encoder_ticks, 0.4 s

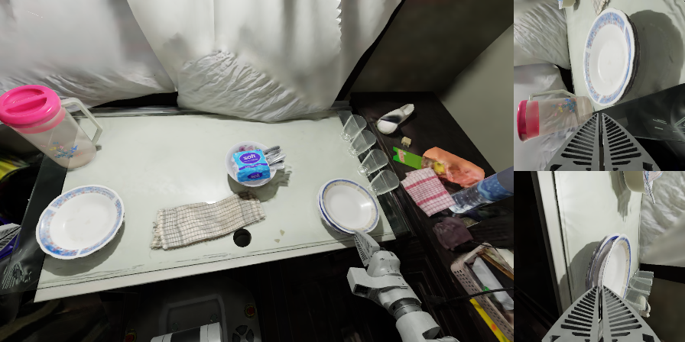R joints -87 -8 41 -101 -80 28 48, 319 -564 69, 80 -21 -56, 56 -5 82, 3. L joints 58 53 24 -58 40 -37 -16, 466 375 94, 79 -37 -50, -45 21 -87, 3. Base. Camera 222 -118 729, 47 -21 -86, -18 -97 14
1059,1958,2515,897,1139,2363,2592,3,2711,2652,2316,1383,2503,1627,1861,3,0,0,2048

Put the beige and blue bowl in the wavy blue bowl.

1059,1958,2513,899,1137,2364,2594,16,2705,2646,2320,1390,2505,1628,1861,3,0,0,2048
